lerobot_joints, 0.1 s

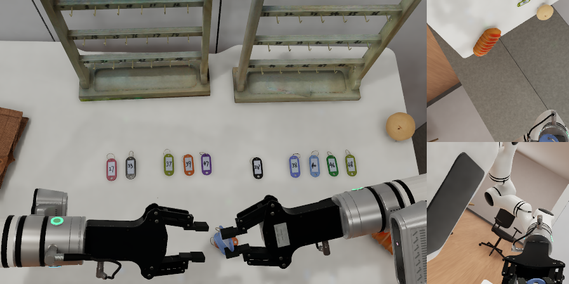R joints 17 86 -102 -84 136 86 -122, 216 -43 354, -20 98 -9, 82 21 54, 21. L joints -8 -83 112 107 -125 -56 292, 219 0 334, 0 -97 -23, 86 -12 49, 36. Camera 151 3 866, 36 -5 -93, -2 -100 4
{"right_j1.pos": 17.3, "right_j2.pos": 86.5, "right_j3.pos": -102.3, "right_j4.pos": -84.0, "right_j5.pos": 135.8, "right_j6.pos": 86.4, "right_j7.pos": -122.5, "right_grip.pos": 33, "left_j1.pos": -8.3, "left_j2.pos": -83.5, "left_j3.pos": 112.3, "left_j4.pos": 107.0, "left_j5.pos": -124.6, "left_j6.pos": -56.0, "left_j7.pos": 292.2, "left_grip.pos": 58}

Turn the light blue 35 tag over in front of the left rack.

{"right_j1.pos": 19.2, "right_j2.pos": 84.2, "right_j3.pos": -101.5, "right_j4.pos": -78.9, "right_j5.pos": 133.6, "right_j6.pos": 89.0, "right_j7.pos": -126.9, "right_grip.pos": 25, "left_j1.pos": -8.9, "left_j2.pos": -84.0, "left_j3.pos": 113.8, "left_j4.pos": 104.1, "left_j5.pos": -121.4, "left_j6.pos": -56.6, "left_j7.pos": 294.2, "left_grip.pos": 59}
